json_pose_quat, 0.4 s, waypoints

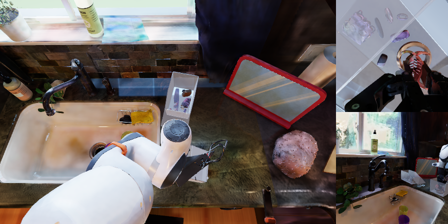R 355 -164 54, 0 0 -100, -68 73 0, 20. Camera 165 -171 850, 47 7 -88, 13 -99 -1
{"arm": {"position": [0.355, -0.164, 0.054], "rotation": [0.002, -0.366, 0.931, -0.001], "gripper": 0.020}}

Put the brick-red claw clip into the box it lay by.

{"arm": {"position": [0.359, -0.166, 0.054], "gripper": 0.000}}
